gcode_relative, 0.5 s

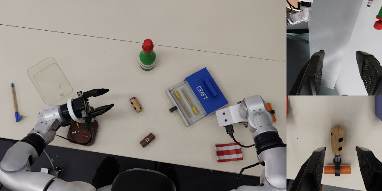R 304 -283 55, 6 -16 -99, 94 35 0, 41. L 277 135 160, 42 -90 13, 91 40 -14, 43. Camera 88 7 970, 25 3 -97, 14 -99 0

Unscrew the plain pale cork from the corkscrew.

T1 G91 G1 X-1.0 Y-0.6 Z-1.0 A-0.2 B0.4 C0.4 S42.8
T2 G91 G1 X1.1 Y-4.9 Z-4.1 A-1.0 B-0.9 C-1.7 S44.0
